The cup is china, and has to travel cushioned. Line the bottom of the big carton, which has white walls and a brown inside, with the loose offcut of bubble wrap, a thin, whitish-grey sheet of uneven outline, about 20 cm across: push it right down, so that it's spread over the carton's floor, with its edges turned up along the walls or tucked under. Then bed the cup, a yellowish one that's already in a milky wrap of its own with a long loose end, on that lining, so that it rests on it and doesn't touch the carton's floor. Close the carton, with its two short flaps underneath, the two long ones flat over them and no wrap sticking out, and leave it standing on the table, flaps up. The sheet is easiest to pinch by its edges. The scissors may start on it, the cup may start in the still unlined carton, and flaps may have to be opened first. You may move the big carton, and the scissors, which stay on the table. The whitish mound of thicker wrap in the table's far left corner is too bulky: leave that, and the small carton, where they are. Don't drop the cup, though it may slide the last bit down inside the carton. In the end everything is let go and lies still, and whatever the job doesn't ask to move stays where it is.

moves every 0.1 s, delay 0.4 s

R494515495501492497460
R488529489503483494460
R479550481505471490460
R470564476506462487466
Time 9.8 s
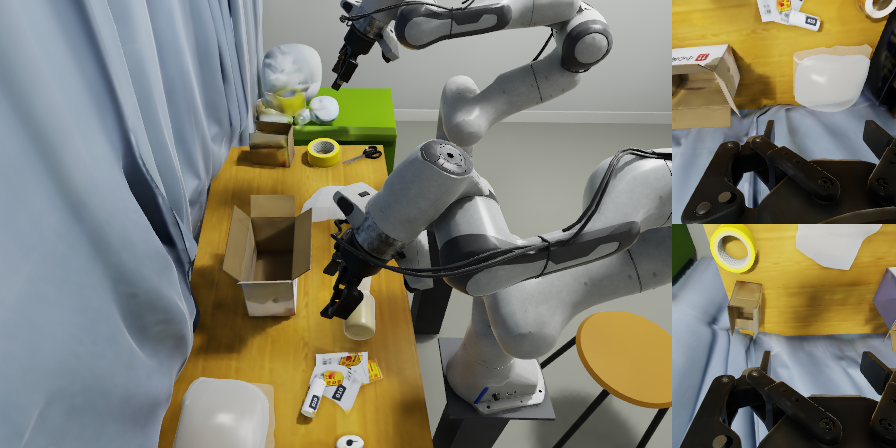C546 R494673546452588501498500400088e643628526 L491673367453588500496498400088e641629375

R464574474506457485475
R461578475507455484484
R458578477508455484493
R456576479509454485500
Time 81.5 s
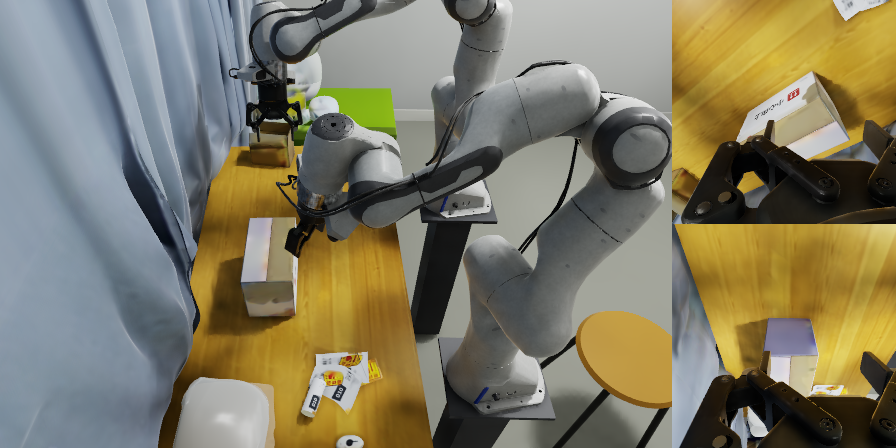C546 R455700513501594466600500504088e569603532 L481701422483598511445500416087e608610400

hold
hold
hold
hold
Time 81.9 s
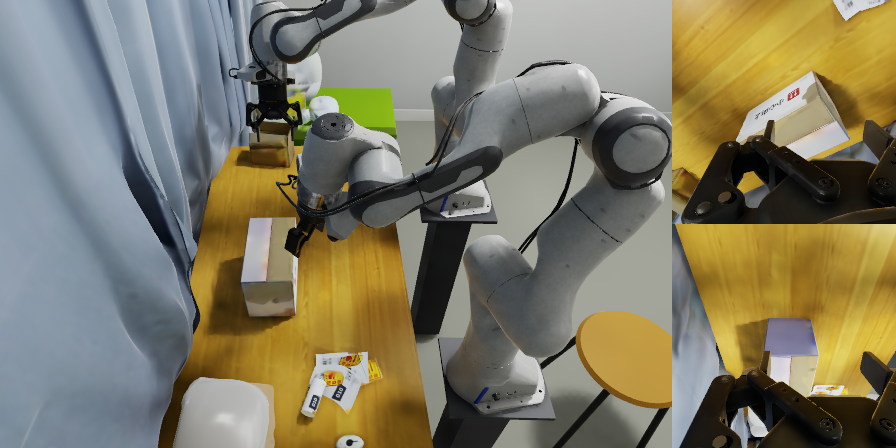C546 R455700513501594466600500504088e569603532 L481700422483598511445500416087e608610400

hold
hold
hold
hold
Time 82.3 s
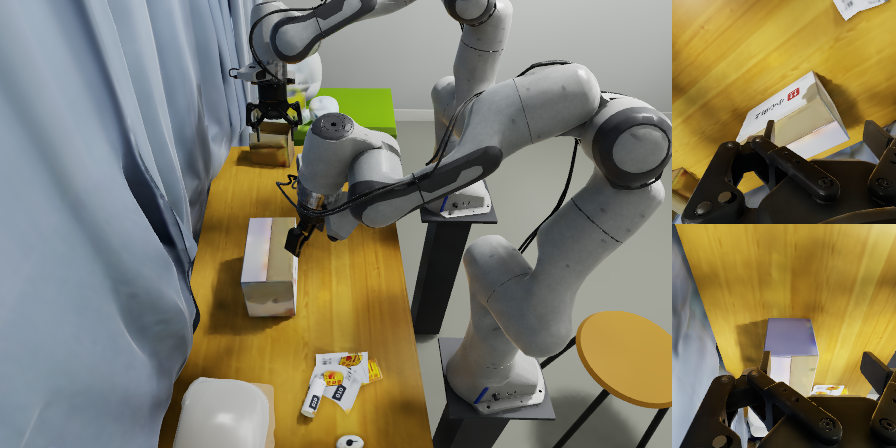C546 R455700513501594466600500504088e569603532 L480700422483598511445500416087e608610400

done
